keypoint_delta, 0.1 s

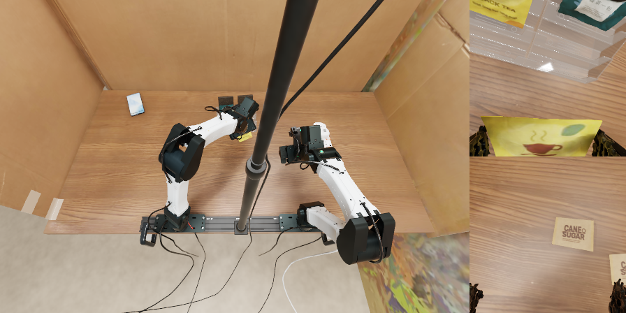R 240 748 436, -10 82 56, 98 0 18, 79. L 40 775 569, 11 85 51, 90 -30 31, 64. Camera 899, 1 88 48, 100 -1 0

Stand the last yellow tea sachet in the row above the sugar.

R500500500495500499504500501 L536510537465472542461440569
